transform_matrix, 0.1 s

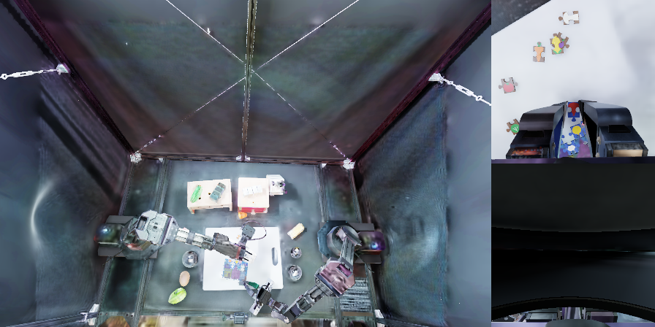R -189 -23 20, 53 78 -34, -83 56 -1, 0. L -59 4 37, 12 -10 -99, -45 -89 4, 11. Camera -205 19 1252, 44 -2 -90, 2 -100 4
right matrix: -0.184 -0.830 0.526 -0.189 -0.290 0.558 0.778 -0.023 -0.939 -0.010 -0.344 0.020; gripper: 0.000
left matrix: 0.884 -0.453 0.119 -0.059 -0.442 -0.891 -0.103 0.004 0.153 0.038 -0.988 0.037; gripper: 0.011

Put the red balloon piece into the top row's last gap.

right matrix: -0.189 -0.828 0.529 -0.188 -0.301 0.561 0.771 -0.025 -0.935 -0.013 -0.355 0.016
left matrix: 0.977 -0.171 0.131 -0.091 -0.162 -0.984 -0.074 0.018 0.142 0.051 -0.989 0.044; gripper: 0.006
